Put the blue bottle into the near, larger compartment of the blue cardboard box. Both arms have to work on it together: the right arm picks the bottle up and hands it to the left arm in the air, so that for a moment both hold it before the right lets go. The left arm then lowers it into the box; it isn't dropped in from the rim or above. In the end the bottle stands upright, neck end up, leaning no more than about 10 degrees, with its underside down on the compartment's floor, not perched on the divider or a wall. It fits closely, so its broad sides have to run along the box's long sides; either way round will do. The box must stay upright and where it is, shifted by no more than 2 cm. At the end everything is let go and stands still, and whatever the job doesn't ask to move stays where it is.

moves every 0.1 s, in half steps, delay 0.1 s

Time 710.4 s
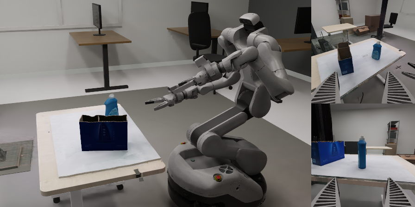C520 R489684747413514453452500588119e643652811 L526625652416549523527501596118e668617639 E500533

B521506500
B521506500
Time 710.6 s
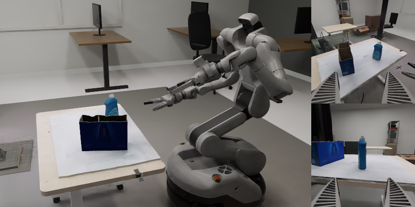C520 R487684745413514453452500588119e641652810 L524625651416549523527501596118e666617638 E500533

B521506500
B522505500
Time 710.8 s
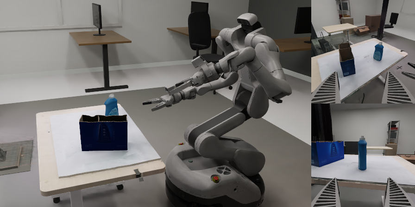C520 R485684744413514453452500588119e639652808 L522625650416549523527501596118e664617636 E500533

B522505500
B522505500
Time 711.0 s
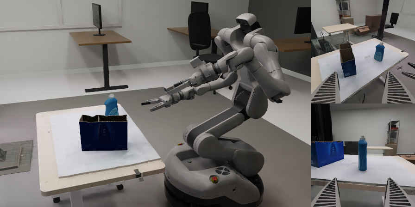C520 R483684742413514453452500588119e637652807 L519625648416549523527501596118e661617635 E500533

B521506500
B521506500
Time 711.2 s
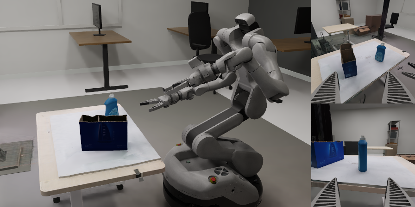C520 R480684741413514453452500588119e635652806 L517625647416549523527501596118e659617633 E500533

B521506500
B521506500
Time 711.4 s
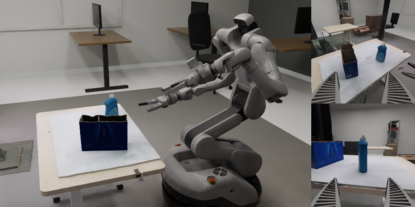C520 R478684740413514453452500588119e633652804 L515625645416549523527501596118e657617632 E500533

B521506500
B521506500
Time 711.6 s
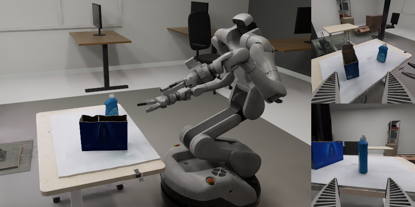C520 R476684738413514453452500588119e631652803 L513625644416549523527501596118e655617631 E500533

B521505500
B521505500
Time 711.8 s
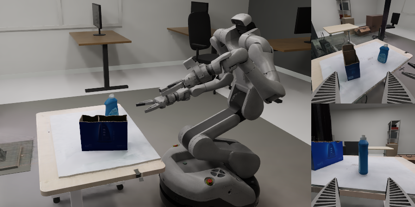C520 R474684737413514453452500588119e629652801 L511625643416549523527501596118e653617629 E500533

B521505500
B521506500
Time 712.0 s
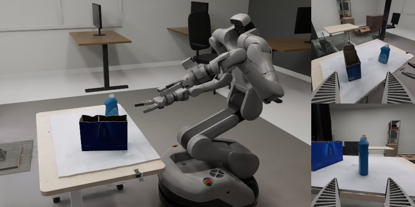C520 R472684735413514453452500588119e627652800 L509625641416549523527501596118e651617628 E500533

B521506500
B521506500
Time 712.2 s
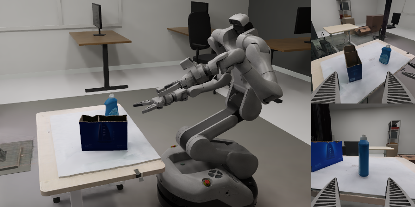C520 R470684734413514453452500588119e624652799 L507625640416549523527501596118e649617626 E500533

B521506500
B521506500
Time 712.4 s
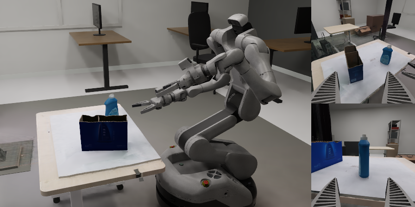C520 R468684733413514453452500588119e622652797 L505625638416549523527501596118e647617625 E500533

B521505500
B521505500
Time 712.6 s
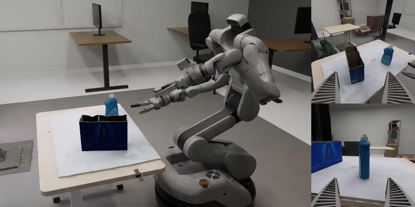C520 R466684731413514453452500588119e620652796 L503625637416549523527501596118e645617624 E500533

B521505500
B522506500
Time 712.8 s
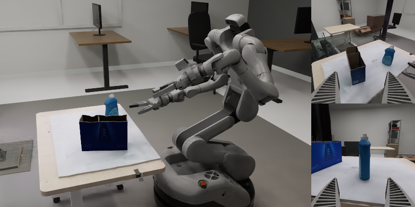C520 R464684730413514453452500588119e618652794 L501625636416549523527501596118e643617622 E500533

B522506500
B522506500
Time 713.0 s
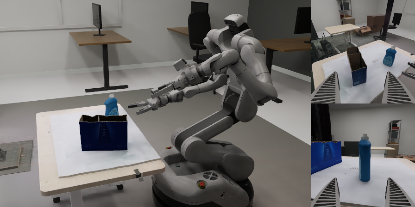C520 R461684728413514453452500588119e616652793 L498625634416549523527501596118e640617621 E500533

B521506500
B521506500
